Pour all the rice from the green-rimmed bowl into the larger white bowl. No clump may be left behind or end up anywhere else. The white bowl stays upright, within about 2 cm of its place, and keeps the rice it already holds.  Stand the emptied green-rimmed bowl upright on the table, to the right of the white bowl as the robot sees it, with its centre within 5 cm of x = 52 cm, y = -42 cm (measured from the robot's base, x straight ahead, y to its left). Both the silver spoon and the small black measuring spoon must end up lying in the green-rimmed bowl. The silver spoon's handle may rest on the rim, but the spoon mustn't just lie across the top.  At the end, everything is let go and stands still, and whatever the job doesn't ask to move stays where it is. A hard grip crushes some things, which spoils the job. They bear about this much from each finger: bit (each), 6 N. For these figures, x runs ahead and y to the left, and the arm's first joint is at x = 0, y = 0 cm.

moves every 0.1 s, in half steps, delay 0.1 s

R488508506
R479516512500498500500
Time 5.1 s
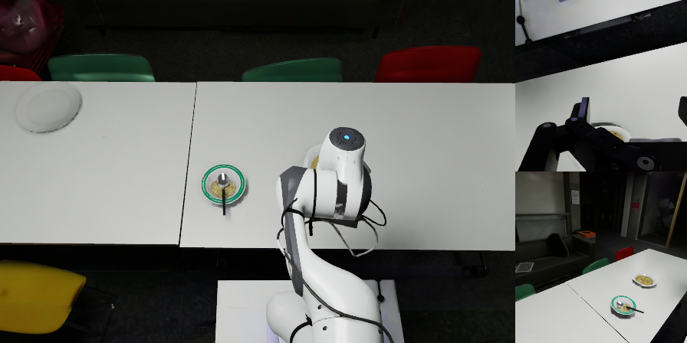C563 R550751346499600493403500522088e541682231

R454534526502494501500
R433550538502492501500
R408570553502490501500
R393584561503490500500
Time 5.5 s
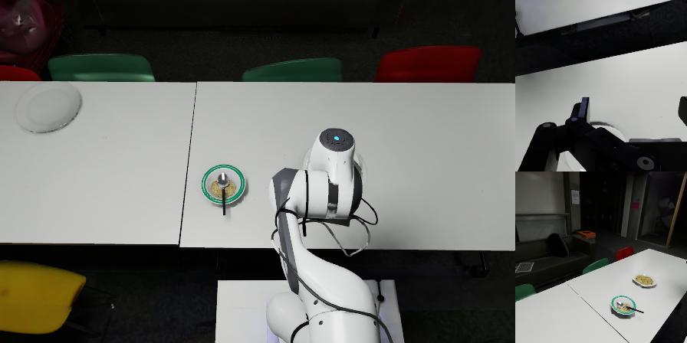C563 R544755349499600494402500518088e541680234

R381594567502490501500
R376598571500490500500
R373600571500488500500
R371600575499488502500
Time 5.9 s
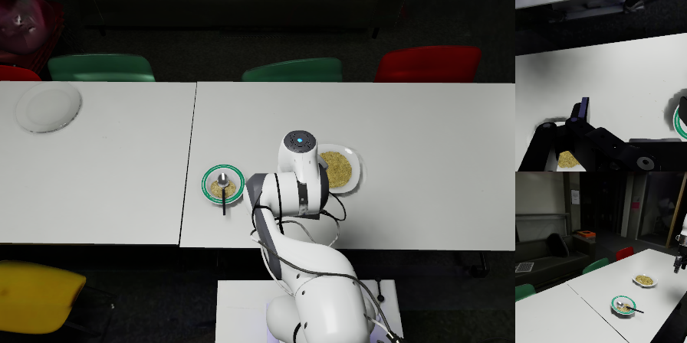C563 R527768358500600497401500511088e542674245

R369600576499488502500
R368598578499488502500
R366598581498490503500
R362598583498490503500
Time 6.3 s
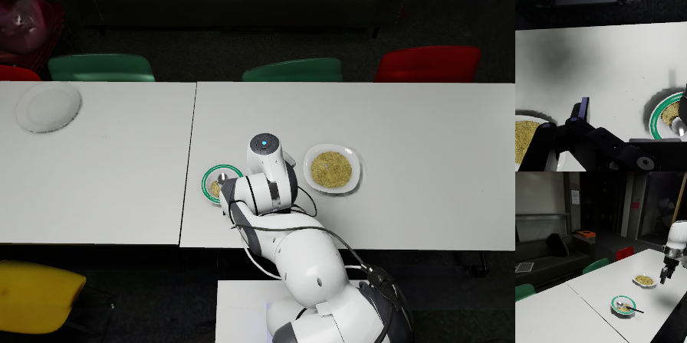C563 R512781366501600499400501504088e541668261

R364600584498488503500
R365600586499488502500
R380592579499490502500
R389584573499490502500
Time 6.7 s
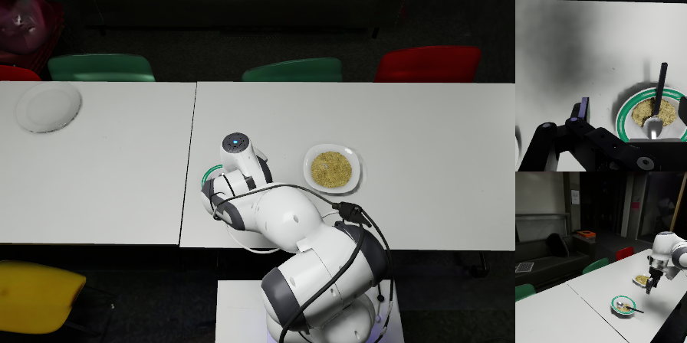C563 R491797377500600500400500495088e535667288

R411566562499494502500
R428552552500496500500
R447534540
R460522533
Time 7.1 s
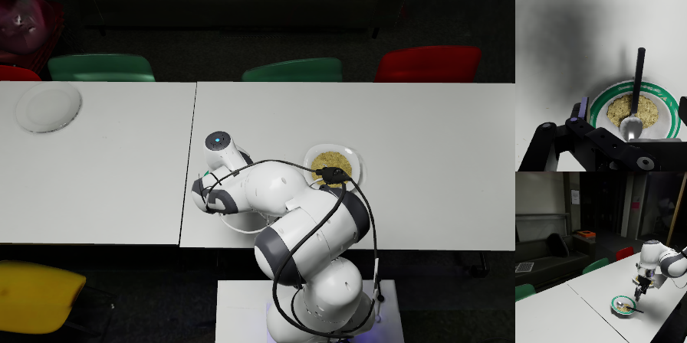C563 R480807384500600499400500491088e532671306

R474510523
R483502517
R490500515
R492498511
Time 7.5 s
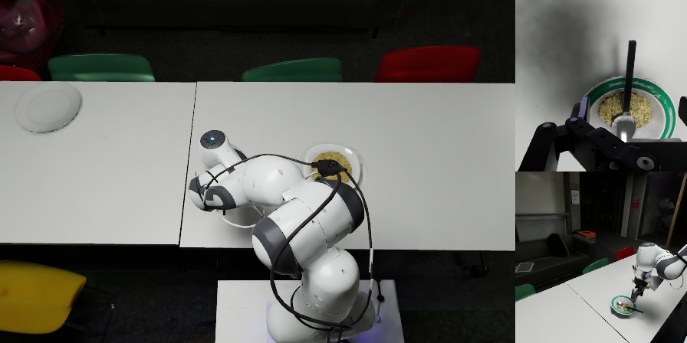C563 R476809386500600499400500491088e531673311

R492498511
R493500510
R495500507
R499502504
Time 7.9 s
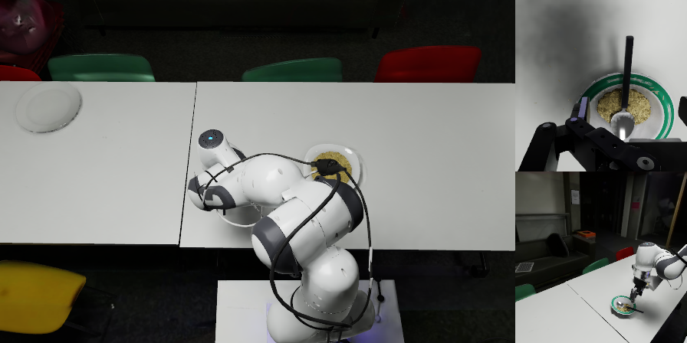C563 R475809387500600500400500491088e531673311

hold
hold
hold
hold
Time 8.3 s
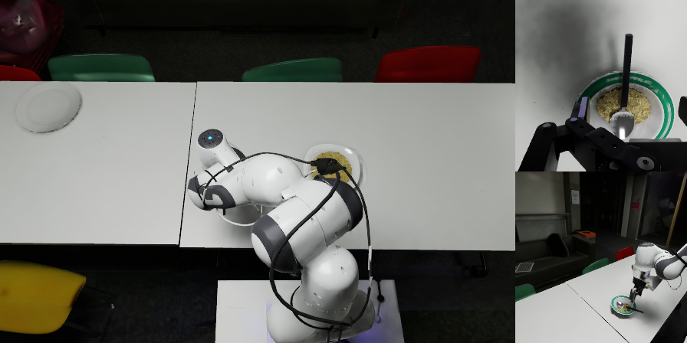C563 R475809388500600500400500491088e530673312

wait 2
R501508491493498500472
R500518486486498500472
R500540468474498499475
R499558457462498498485
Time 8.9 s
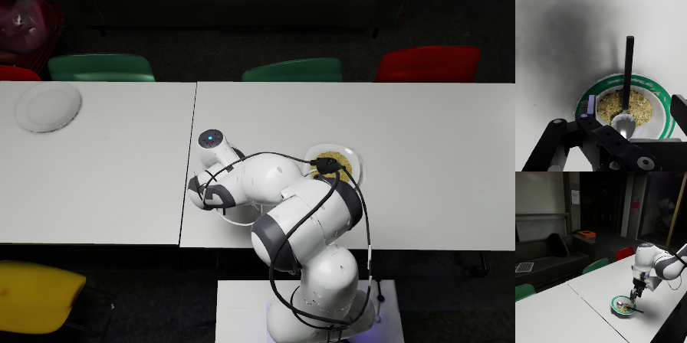C563 R476811387501600498400501492071e530674313

R497566456461498499494
R493568461464498502500
R493556473475498504500
R492544480482498504500
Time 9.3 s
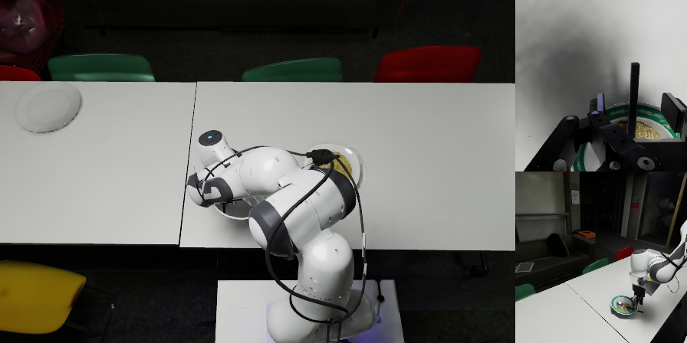C563 R476821381504599483400502492060e529678321

R493526485488498503500
R494516488492498504500
R496506492495498504500
R496500495495496504500
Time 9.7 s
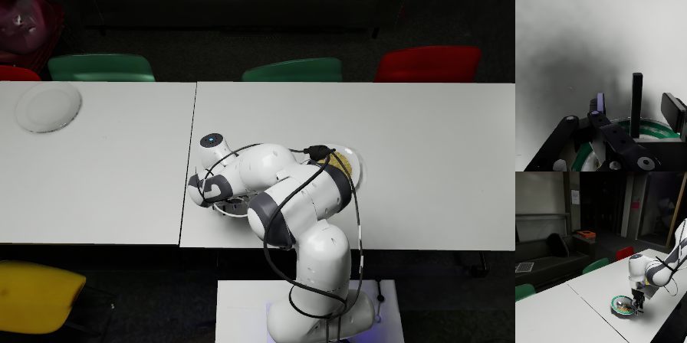C563 R476826379504598479400502492060e528681326

R495496497495496504500
R495496497495496504500
R496496495495496504460
R497496493495496504460
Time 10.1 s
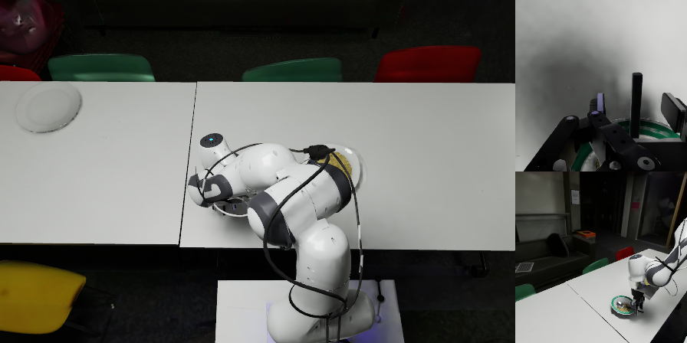C563 R476826379503598478400502492058e528682326

R497496493495498504460
R499496494496500502460
R500496497497500500461
R501498498500500500470
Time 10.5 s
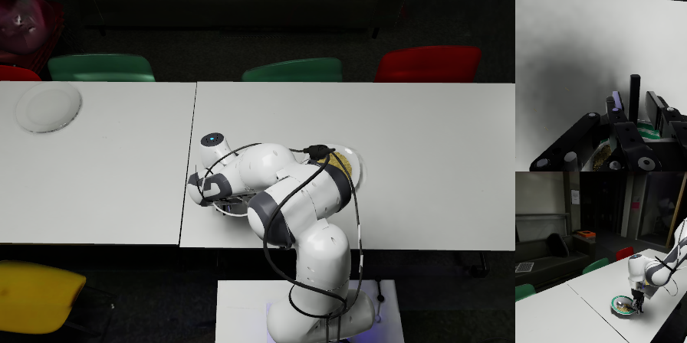C563 R475826379502597477400500491025e528682326

R501498498500500500479
R501500498500500500488
R501500498500500500491
R501500498500500500491
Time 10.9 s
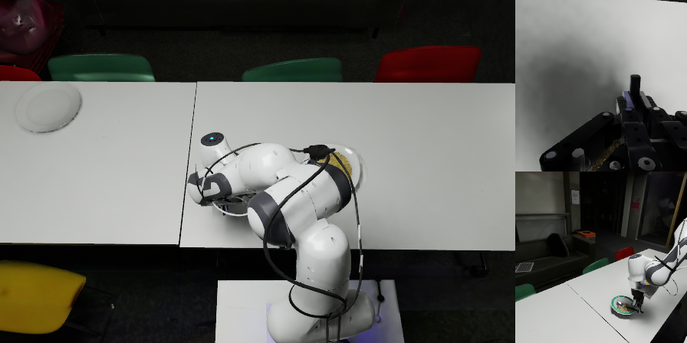C563 R475826379502597477400500491009e528681326

R501500498500500500491
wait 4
R501486498
R501472498
R503446500
R502424501
R500422503
R502430501
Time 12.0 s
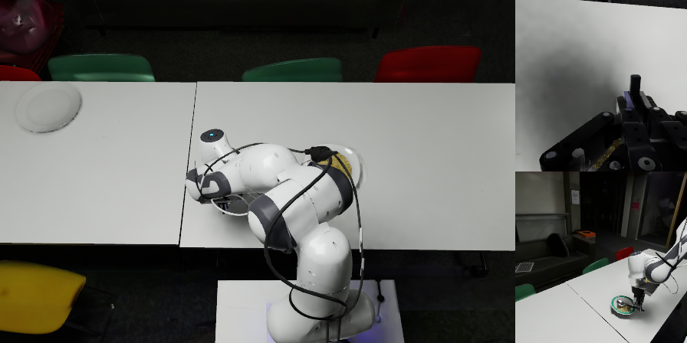C563 R475821378502597476400500491009e529680323

R503454500
R503474500
R504488498
R502494497
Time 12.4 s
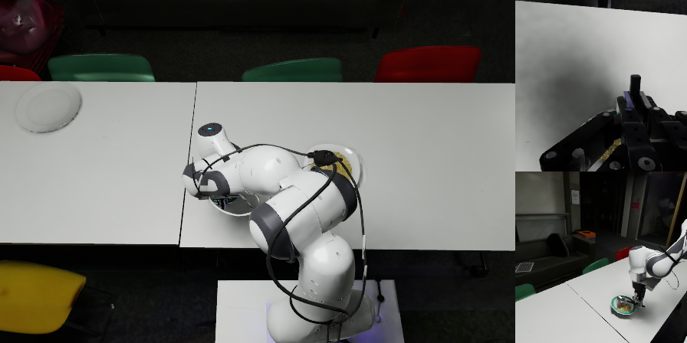C563 R475814379502597476400500490009e529677319

R502494497
R501494498
R504494498
R504496498
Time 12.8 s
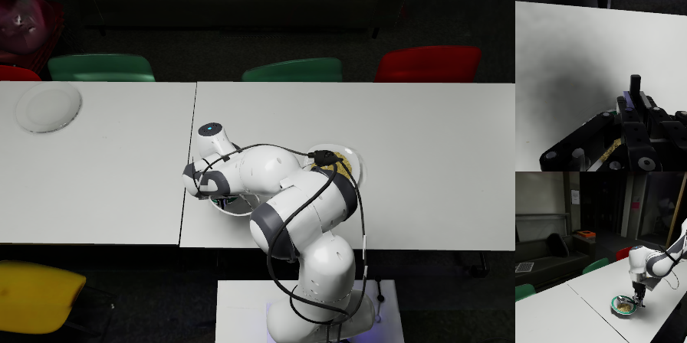C563 R475814379502597476400500490009e530677319

R504496498
R502498497
hold
hold
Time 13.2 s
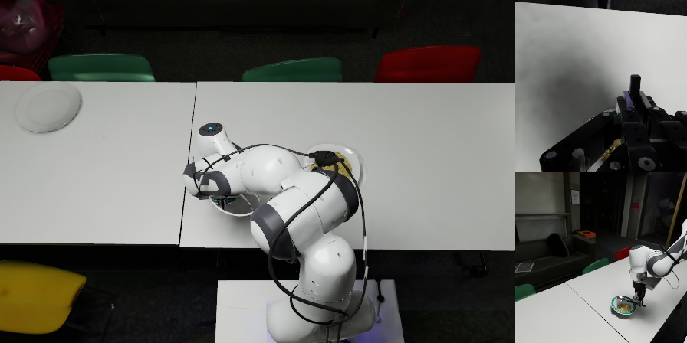C563 R476813379502597476400500491009e530676318

hold
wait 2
R512502504504502501491
R527504504507502500491
R554506507514504500491
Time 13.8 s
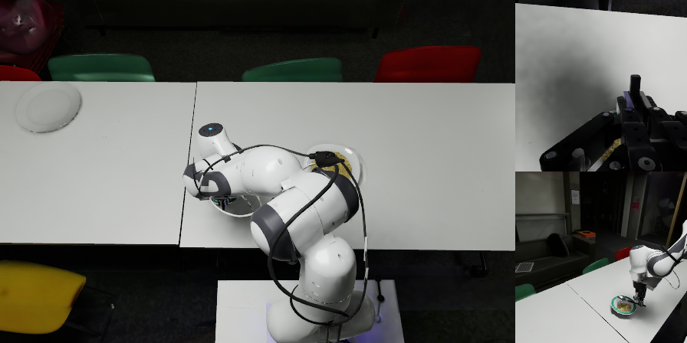C563 R476813378502597476400500491009e530676317

R576508507520506502491
R610510507529506501491
R633510506534508500491
R640524504536508501491
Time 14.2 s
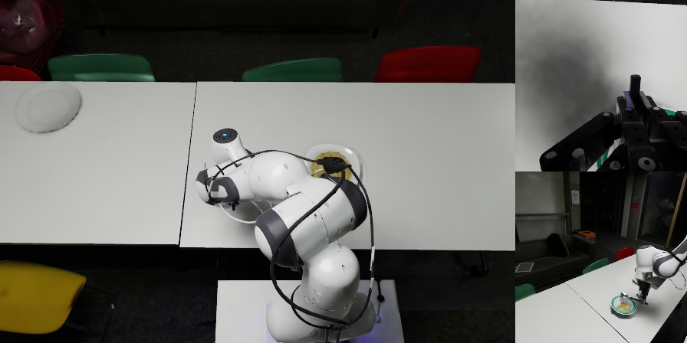C563 R487815379500599485400500495009e533673313

R636538502537506500491
R604564498530502499491
R573584498523500499491
R534586500513500499491
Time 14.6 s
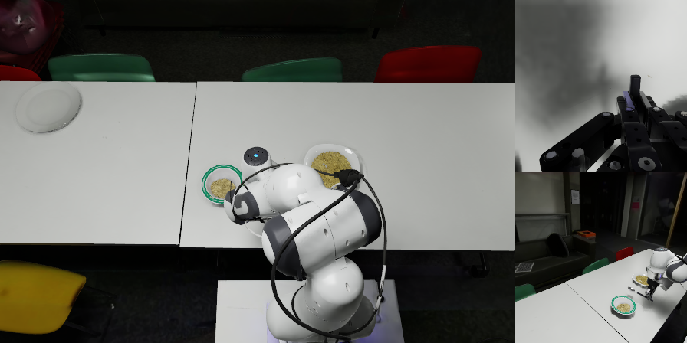C563 R507821380500600501400500498009e536671308

R507588505506502502491
R491576509
R485566511
R482552514
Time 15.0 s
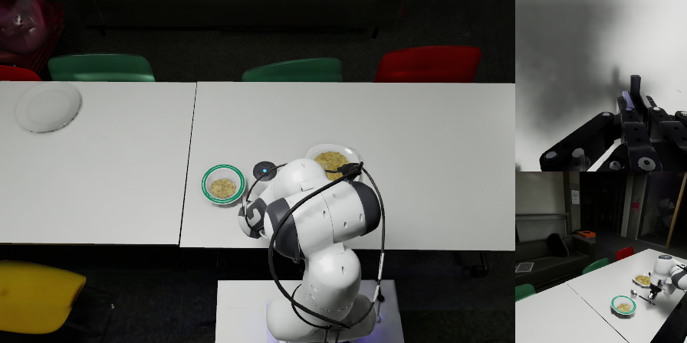C563 R512832378500600504400501498009e537674316

R482540519
R483532520
R486528520
R487524518
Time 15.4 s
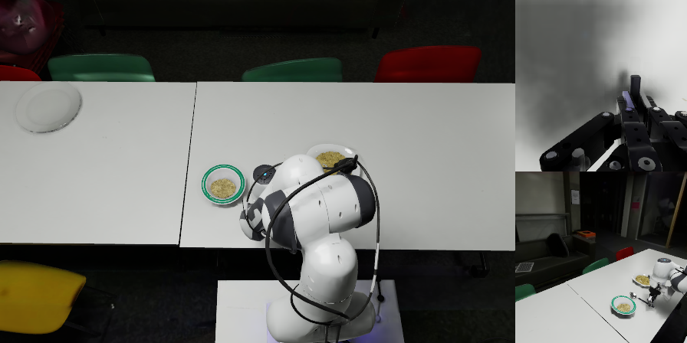C563 R511836378500600503400500498009e536677320

R488520516
R488516516
R487514515
R487514515
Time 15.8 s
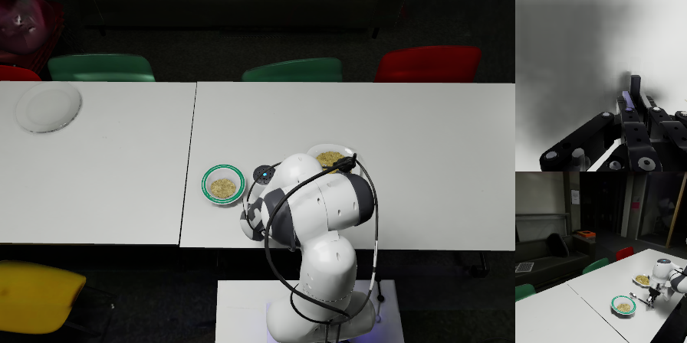C563 R511837378500600504400500498009e536677322

R488512513
R493510510
R497506505
hold
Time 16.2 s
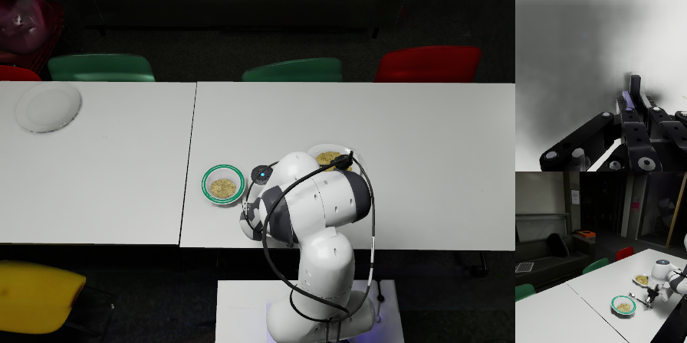C563 R510839380500600505400500499009e535679324

hold
hold
R501496498
R501496498
R501496498
R501496498
R501496498
R501496498
R501496498
R501496498
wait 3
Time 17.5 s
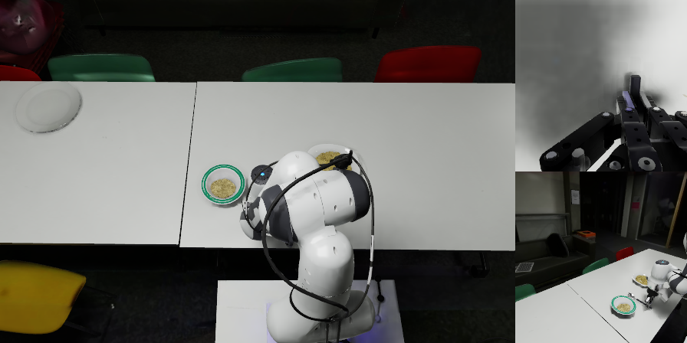C563 R510839380500600505400500499009e535679324

R502500497
R501500496
R501500496
hold
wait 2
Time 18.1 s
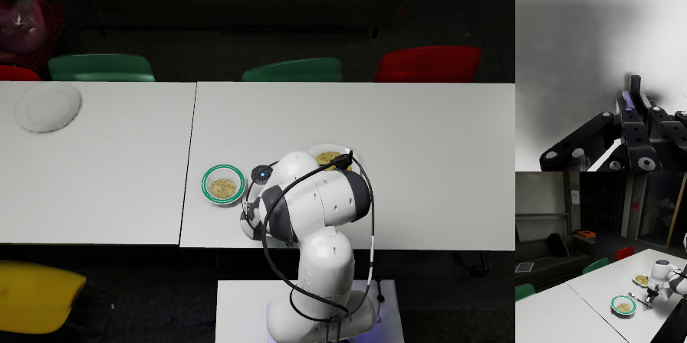C563 R510839380500600505400500499009e535679324

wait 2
R500500500500500500523
R500500500500500500523
R500500500500500500522
R500500500500500500513
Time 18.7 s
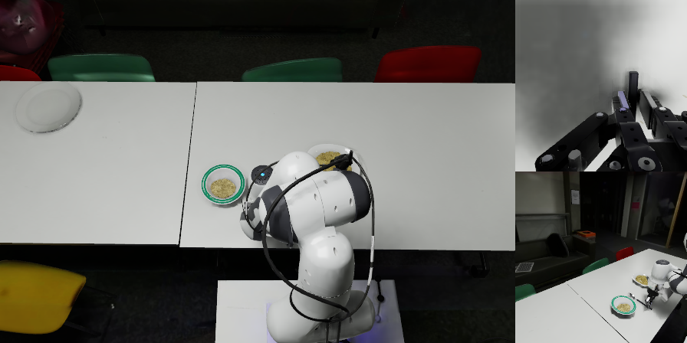C563 R510839380500600505400500499023e535679324

R500500500500500500505
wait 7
R500486500
R500470500
R501438498
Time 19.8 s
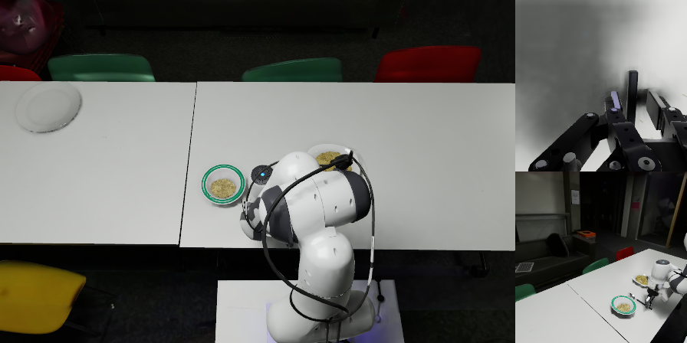C563 R510838380500600505400500499032e535678323

R502412497
R487382498503492490508
R471364499505484479508
R435388498511474464506
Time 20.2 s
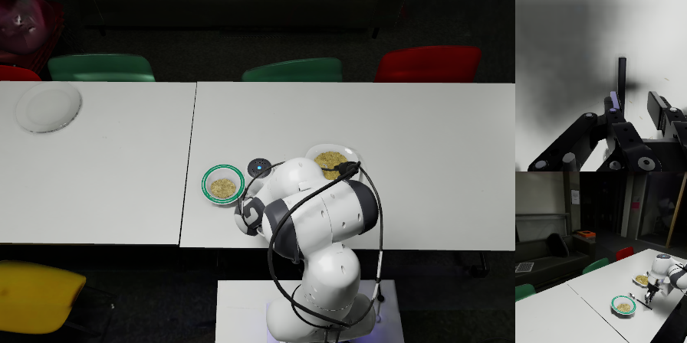C563 R507827381502600506400502497037e536673314

R404420503516466453500
R384464511520462445500
R373498520519462442500
R369520529519464442500
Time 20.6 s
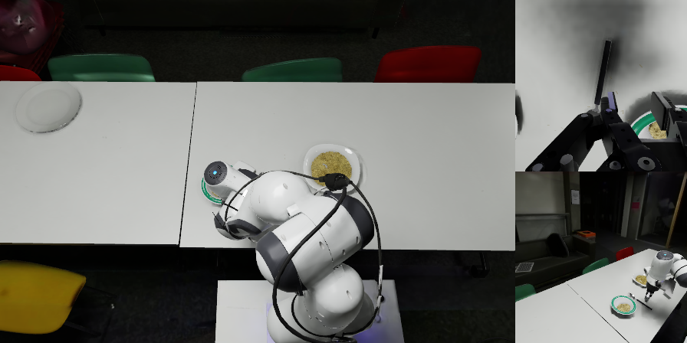C563 R495813379524595518406527480040e532670303

R362536534518464444500
R357546538516464443500
R356550537516464443500
R362552534514466446500
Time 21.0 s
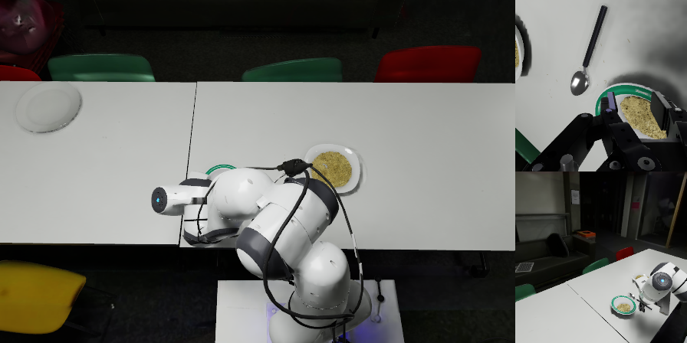C563 R477813382546581537425557466040e520677312

R370552530513470450500
R395548526509476460500
R418542525506482467500
R444536524503488475500
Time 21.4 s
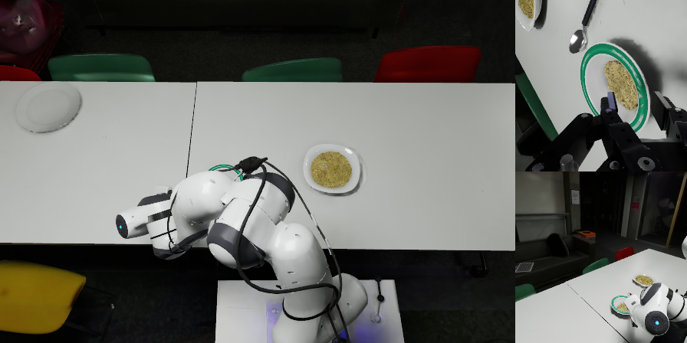C563 R460816383555565552448576461040e504689320

R462528522500492480500
R476522517498496486500
R485520514495498489500
R490518510496498492500
